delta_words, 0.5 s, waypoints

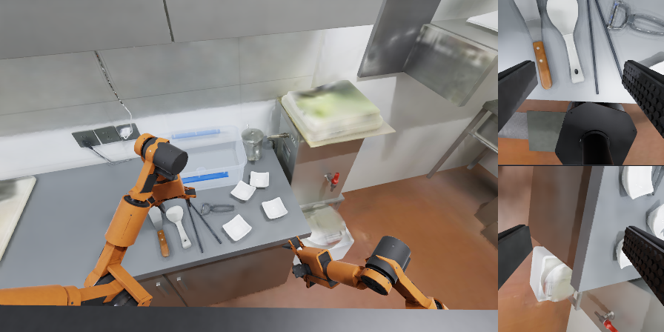R 124 731 297, -33 82 47, -37 -57 74, 73. L -237 650 432, -6 98 18, 96 1 29, 73. Base. Camera 846, 0 73 69, 100 0 0

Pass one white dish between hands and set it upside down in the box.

R right 0 tipaway 0 L tipaway 0 B525503491
